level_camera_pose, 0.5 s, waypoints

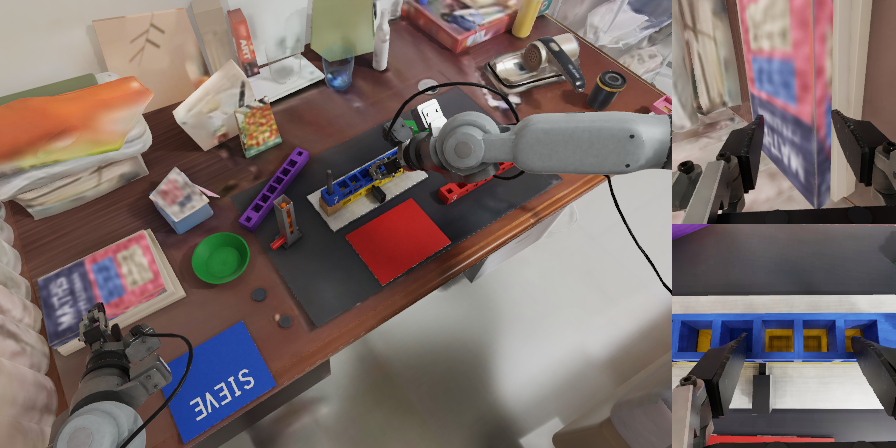R 94 745 599, -32 81 49, 83 -1 56, 72. L -412 736 256, -46 54 71, 28 84 -46, 46. Camera 814, -1 86 52, 100 1 0
R524686400468581549583499556072 L397684314454554571528584454046

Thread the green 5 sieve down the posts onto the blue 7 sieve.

R538677396474582551589500545073 L397684314454553571527584454046
